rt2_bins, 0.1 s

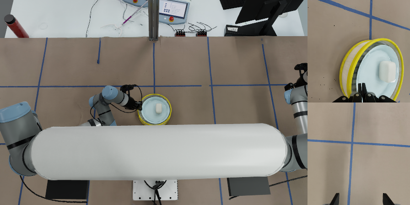R 453 -841 210, -1 -4 -100, 2 -100 4, 88. L 405 89 84, -1 -52 -86, 0 -86 52, 5. Camera -154 17 1636, 36 -1 -93, -2 -100 0

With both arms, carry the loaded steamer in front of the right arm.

0 128 128 128 128 128 128 0 128 129 130 142 127 128 221
